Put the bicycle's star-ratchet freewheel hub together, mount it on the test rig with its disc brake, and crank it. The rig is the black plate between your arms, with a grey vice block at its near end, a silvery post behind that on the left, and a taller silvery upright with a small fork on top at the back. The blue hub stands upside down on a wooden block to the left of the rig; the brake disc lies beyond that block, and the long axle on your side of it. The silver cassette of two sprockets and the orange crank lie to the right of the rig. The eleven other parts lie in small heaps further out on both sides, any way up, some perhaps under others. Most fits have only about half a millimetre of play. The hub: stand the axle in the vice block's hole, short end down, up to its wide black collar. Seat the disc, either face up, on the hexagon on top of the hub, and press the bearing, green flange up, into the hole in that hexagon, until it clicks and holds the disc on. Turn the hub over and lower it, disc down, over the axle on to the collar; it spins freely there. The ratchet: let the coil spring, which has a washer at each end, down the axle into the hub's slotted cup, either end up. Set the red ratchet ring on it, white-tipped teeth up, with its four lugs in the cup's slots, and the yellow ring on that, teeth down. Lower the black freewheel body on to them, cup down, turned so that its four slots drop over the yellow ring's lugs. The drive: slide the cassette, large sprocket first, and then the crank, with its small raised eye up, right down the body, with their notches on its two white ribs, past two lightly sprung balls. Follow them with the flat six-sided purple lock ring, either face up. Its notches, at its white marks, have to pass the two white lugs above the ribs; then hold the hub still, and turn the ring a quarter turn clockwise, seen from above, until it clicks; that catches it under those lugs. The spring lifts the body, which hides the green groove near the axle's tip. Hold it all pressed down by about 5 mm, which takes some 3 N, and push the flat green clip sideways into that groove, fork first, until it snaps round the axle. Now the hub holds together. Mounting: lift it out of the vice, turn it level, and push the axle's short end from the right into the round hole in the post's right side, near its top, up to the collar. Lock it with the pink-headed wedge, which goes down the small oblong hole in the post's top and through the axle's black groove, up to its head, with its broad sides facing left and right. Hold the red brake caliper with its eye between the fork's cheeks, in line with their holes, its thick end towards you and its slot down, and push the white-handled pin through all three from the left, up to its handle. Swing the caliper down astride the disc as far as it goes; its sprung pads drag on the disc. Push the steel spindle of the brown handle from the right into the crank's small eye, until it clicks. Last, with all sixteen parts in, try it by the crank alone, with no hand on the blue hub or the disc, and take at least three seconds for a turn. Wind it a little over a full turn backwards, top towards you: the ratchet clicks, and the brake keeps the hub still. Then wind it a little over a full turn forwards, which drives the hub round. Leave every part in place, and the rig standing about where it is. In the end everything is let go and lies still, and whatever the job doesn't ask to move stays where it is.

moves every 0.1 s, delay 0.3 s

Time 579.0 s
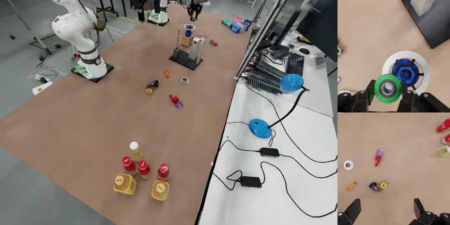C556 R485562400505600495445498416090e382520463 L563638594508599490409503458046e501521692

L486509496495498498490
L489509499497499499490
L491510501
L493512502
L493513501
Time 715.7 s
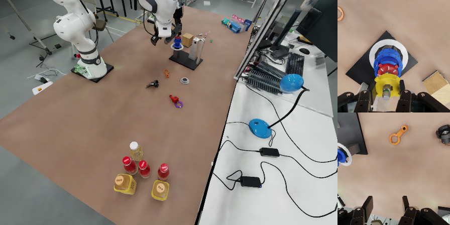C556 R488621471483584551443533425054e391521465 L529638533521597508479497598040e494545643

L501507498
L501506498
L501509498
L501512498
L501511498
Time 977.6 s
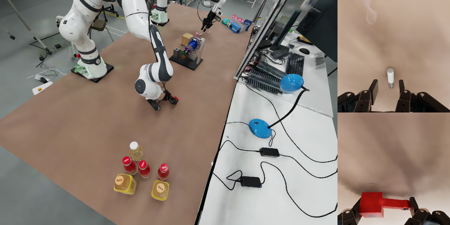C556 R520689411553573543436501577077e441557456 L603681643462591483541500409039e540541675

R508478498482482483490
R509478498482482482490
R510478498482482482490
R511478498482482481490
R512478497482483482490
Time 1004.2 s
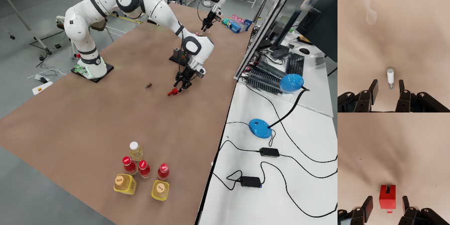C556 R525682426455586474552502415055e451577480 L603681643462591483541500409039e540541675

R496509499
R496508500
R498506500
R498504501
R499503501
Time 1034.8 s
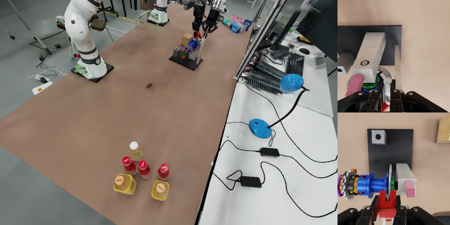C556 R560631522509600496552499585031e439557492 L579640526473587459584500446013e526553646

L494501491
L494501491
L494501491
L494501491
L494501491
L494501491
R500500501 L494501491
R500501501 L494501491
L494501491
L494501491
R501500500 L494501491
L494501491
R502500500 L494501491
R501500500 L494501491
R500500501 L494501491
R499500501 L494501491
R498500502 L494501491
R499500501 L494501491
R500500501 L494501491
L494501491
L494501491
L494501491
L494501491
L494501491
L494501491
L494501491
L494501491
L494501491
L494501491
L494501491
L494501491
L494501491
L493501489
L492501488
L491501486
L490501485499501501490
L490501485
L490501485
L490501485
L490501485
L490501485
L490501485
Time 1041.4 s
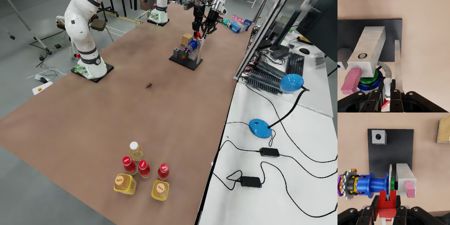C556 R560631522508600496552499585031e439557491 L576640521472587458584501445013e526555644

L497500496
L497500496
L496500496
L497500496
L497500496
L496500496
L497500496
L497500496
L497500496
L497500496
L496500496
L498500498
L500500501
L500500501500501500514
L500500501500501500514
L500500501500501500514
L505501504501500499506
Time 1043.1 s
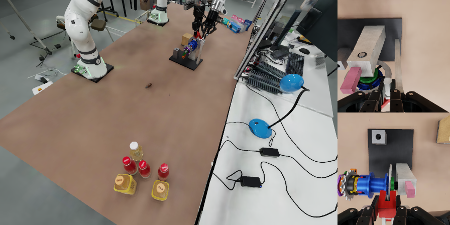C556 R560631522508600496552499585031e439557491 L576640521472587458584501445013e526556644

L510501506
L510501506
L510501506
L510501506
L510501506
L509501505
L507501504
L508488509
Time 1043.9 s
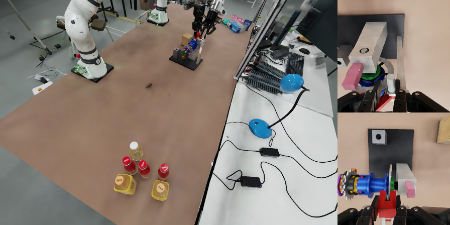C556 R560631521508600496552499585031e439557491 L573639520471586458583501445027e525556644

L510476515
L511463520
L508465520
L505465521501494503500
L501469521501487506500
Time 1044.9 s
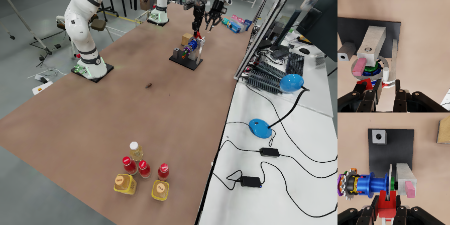C556 R560631522509599495552500586031e438557492 L582626527474586456589504455027e525549650

R497508502492499482490 L469510525500474512500
R497509501492499482490 L470511524500475511500
R497509501492498482490 L472511524500476511500
R497509501493498482490 L473510524500476511500
R497509501493498483490 L474510523500477511500
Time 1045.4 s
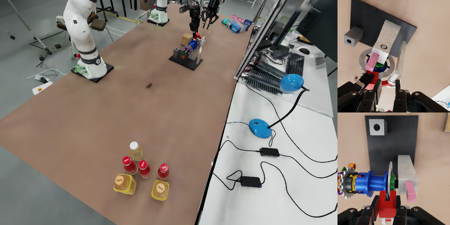C556 R559634522523596482553503585031e431550495 L577626532476583449597518485027e520540656

R497510500493497484490 L475509523499478511500
R497510500493497485490 L475509522499478511500
R497511500494497485490 L476509522499479510500
R497511500494497486490 L475509522499479510500
R497509500496497490490 L475508521499480510500
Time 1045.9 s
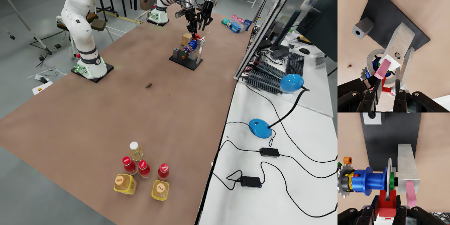C556 R559636523540587471554503584031e425546499 L570631536479579443594532510027e515535660

R497506500499497493490 L475508521499481510500
R497505500500498496490 L476508521499481511500
R497505500501498497490 L477508521499481511500
R497505500501498497490 L475509522499481512500
R497505500501498497490 L473510522500480512500
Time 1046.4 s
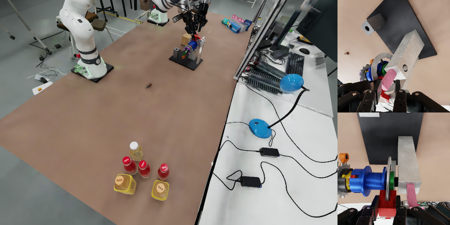C556 R559638523550579465553504585031e422545502 L565635539483576437584544530027e512532664

R497505500501498498490 L473511522499479513500
R497505500 L473511523499478514500
R497505500 L473512525499477515500
R497505501 L473513527499477515500
R497505501 L473513528499477516500
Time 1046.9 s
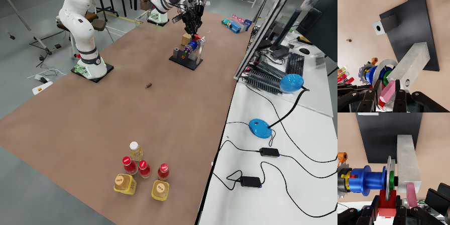C556 R559638523552578466553502585031e421544502 L560638542486572432567558546027e510531666

R497505501 L473514529499477517500
R497505501 L473514529499477517500
R497505501 L473514530499477517500
R497505501 L473515530499478517500
R497505501 L472515531499479517500
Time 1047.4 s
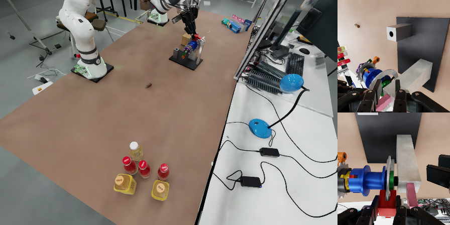C556 R559638522553578467552501585031e421544502 L552643546490566426538572558027e508529668

R497505501 L474515531499481516500
R497505501 L476513530499483514500
R497505501 L478510527499486512500
R497505501 L481506523500491508500
R497505501 L482505522500493507500
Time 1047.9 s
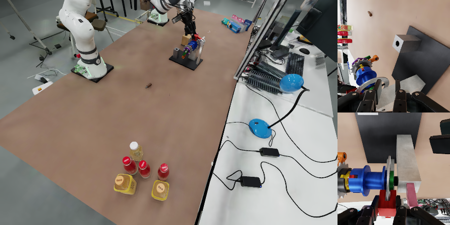C556 R559638522553578467552501585031e421544502 L546648551496561421503580561027e506528669

R497505501 L483504521500493506500
R497505501 L482505521499493507500
R497505501 L481506521499493507500
R497505501 L481506522500493507500
R497505501 L482505521500494506500
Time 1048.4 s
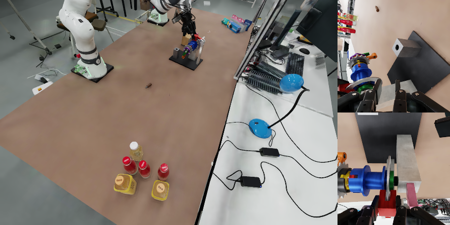C556 R559638522553578467552501585031e421544502 L543651553499558419486581558027e506528669

R497505501 L484503519501497504500
R497505501 L486502518
R497505501 L487501517
R497505501 L488501517
R497505501 L488501517
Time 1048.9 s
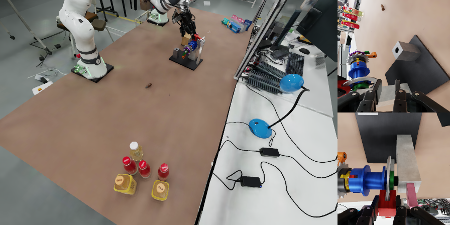C556 R559638522553578467552501585031e421544502 L541652555500556417477581555027e506528670

R497505501 L489501515
R497505501 L492500511
R497505501 L496499507
R497505501 L499500503
R497505501
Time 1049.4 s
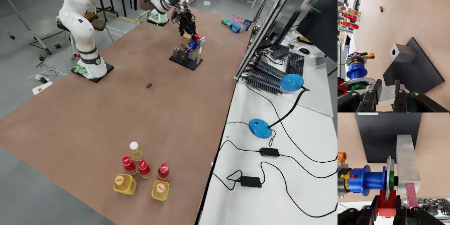C556 R559638522553578467552501585031e421544502 L538653558500557418476580555027e505527672

R497505501 L502502499
R497505501 L502503498
R497505501 L502502498
R497505501 L502502497
R497505501 L501502497
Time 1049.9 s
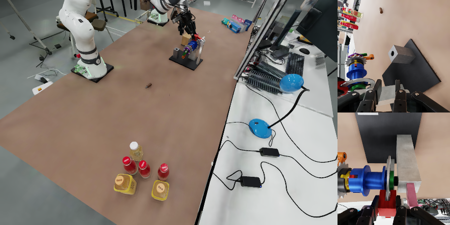C556 R559638522553578467552501585031e421544502 L537652560500557418475580555027e504526673

R497505501 L501502497
R497505501 L501502497
R497505501 L502502497
R497505501 L502502498
R497505501 L501502498
R497505501 L501502499
R497505501
R497505501
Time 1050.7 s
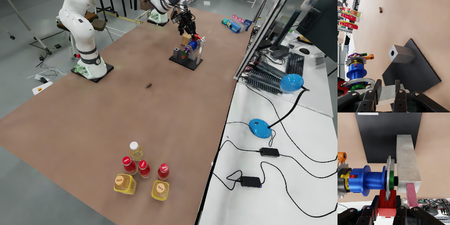C556 R559638522553578467552501585031e421544502 L538652559500557418476580556027e504526673

R497505501
R497505501
R497505501
R499502500
R500499500500500500490
R500499500500500500514
R500499500500500500512
R500499500500500500512
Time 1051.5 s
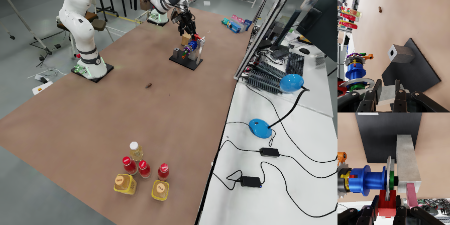C556 R559638522553578467552501585031e421544502 L538653559500557418476579556027e504526672

R501498496500501501505
R504496495
R505495494
R505496494
R505496494
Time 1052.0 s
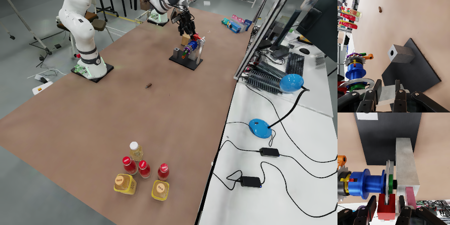C556 R558638524553578468551501586043e420544502 L538653559500557418476579556027e504526672

R505497495
R504499495
R503501497
R491488504500501501500
R479474510500502501500
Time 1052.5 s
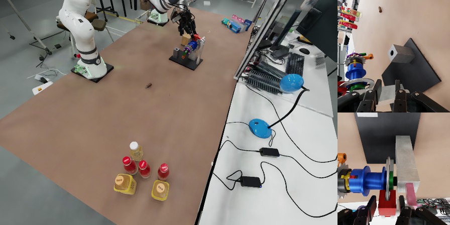C556 R559637523553578468552500585043e420543502 L538653559500557418476579556027e504526672

R467472502504508502500
R458473490508514502500
R459483484509515502500
R458499474510516503500
R457511468511518503500
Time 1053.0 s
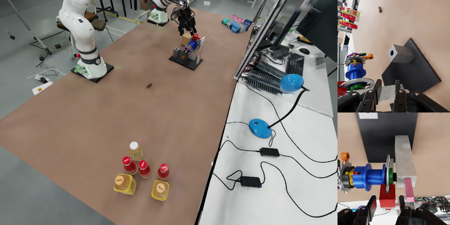C556 R556631524552579467555498584043e418541500 L538653559500557418476579556027e504526672

R459518468511517503500
R459521465511519503500
R459522464511519503500
R463520468511518502500
R463521468511519502500
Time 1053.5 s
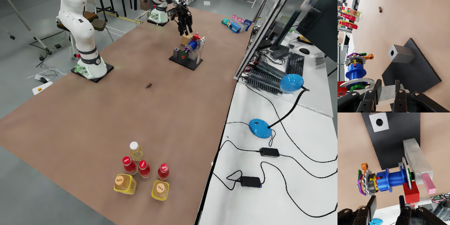C556 R545630516544584467569491572043e412534494 L538653559500557418476579556027e504526673

R463521468511520501500
R466520471511518501500
R465521470510519501500
R465521469511520501500
R468519473510518500500
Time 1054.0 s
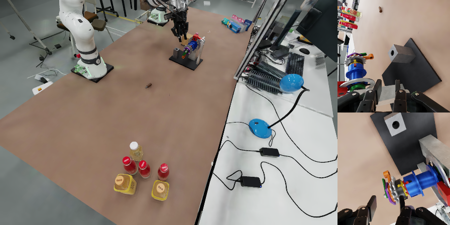C556 R534637504534588467584488553043e408530488 L538652559500557418476579556027e504526673

R468520472509518500500
R466521471509520500500
R468520473509519501500
R467520471509520501500
R467521470508521501500
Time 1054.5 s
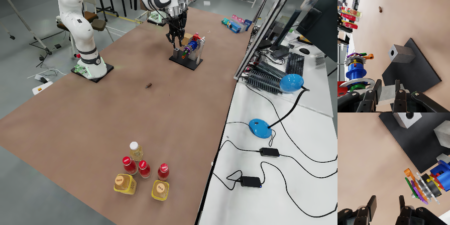C556 R524643493524592469594486533043e406528483 L538652559500557418476579556027e504526673

R469519472507519500500
R468520471507520500500
R466521470507521500500
R468519472507520500500
R468519471506521501500
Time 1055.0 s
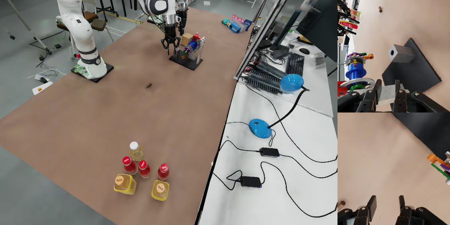C556 R514651482514594471599488510043e404526480 L538653559500557418476579556027e504526673

R467520471506522501500
R470518473505521500500
R469519472505521501500
R468520471504522501500
R470518473504521501500
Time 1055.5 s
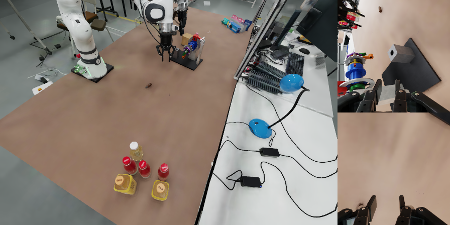C556 R503658470505596473599491486043e403525476 L538653559500557418476579556027e504526673

R470519471503521501500
R469520471503522501500
R471519473502521500500
R471521471501521501500
R473521473501521501500
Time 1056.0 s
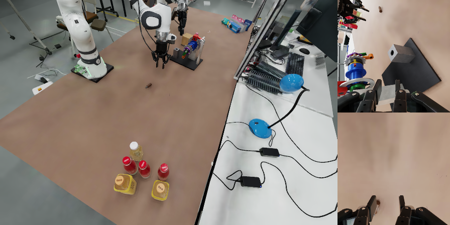C556 R493664459494597476593496463043e404525474 L538653559500557418476579556027e504526673

R476520474501519501500
R482517479500516500500
R486518483499513500500
R490518488499511499500
R492518490499509499500
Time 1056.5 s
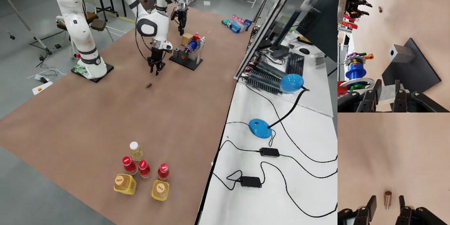C556 R483670450486597480582500443043e405526472 L538653559500557418476579556027e504526673

R493517490499508499500
R494515490499508499500
R494514491499507499500
R495513491499507499500
R495513491499507499500
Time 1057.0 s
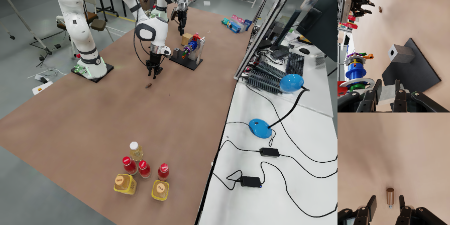C556 R480675446483597481577501436043e407527472 L538653559500557418476579556027e504526673

R495511492499506499500
R497509493499505499500
R498507495499504499500
R499505496499504498500
R500504496499503498500
